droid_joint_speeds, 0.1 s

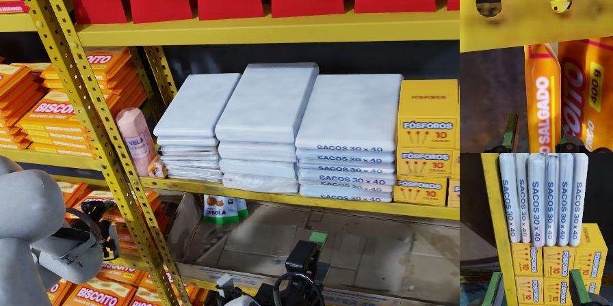R joints 41 -59 38 -167 -61 120 21, 275 -70 380, 98 -19 -10, 10 -1 99, 62. L joints 14 12 21 -140 -131 125 -114, 563 550 133, 96 -7 -29, -29 0 -96, 33. Camera -251 -203 1042, 72 33 -62, 25 -95 -20

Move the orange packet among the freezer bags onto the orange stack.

[0.00, 0.00, 0.00, 0.00, 0.00, 0.00, 0.00, 0.32, -0.17, -0.20, -0.08, 0.17, 0.27, 1.07, -0.46, 0.57]
